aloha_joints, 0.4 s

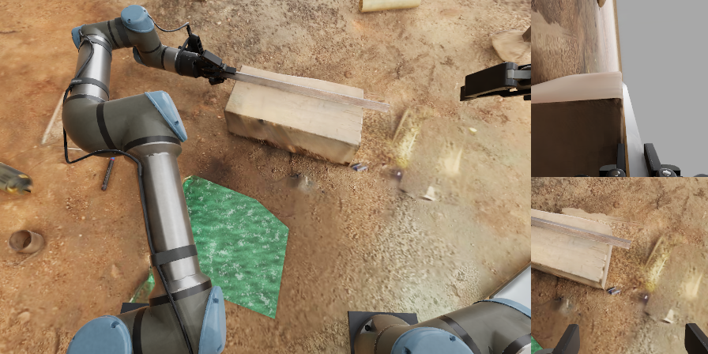R joints -72 -55 -110 -79 83 14, 378 -329 500, 48 1 -88, 3 -100 0, 88. L joints -73 -168 -21 -168 32 91, 746 129 162, -23 -97 -1, -7 1 100, 17. Camera 82 -8 834, 42 3 -91, 3 -100 -2
[-1.268, -2.932, -0.373, -2.930, 0.556, 1.595, 0.20, -1.257, -0.952, -1.921, -1.371, 1.449, 0.249, 1.00]

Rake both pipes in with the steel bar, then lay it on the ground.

[-1.268, -2.908, -0.362, -2.962, 0.556, 1.595, 0.00, -1.257, -0.952, -1.921, -1.371, 1.449, 0.249, 1.00]
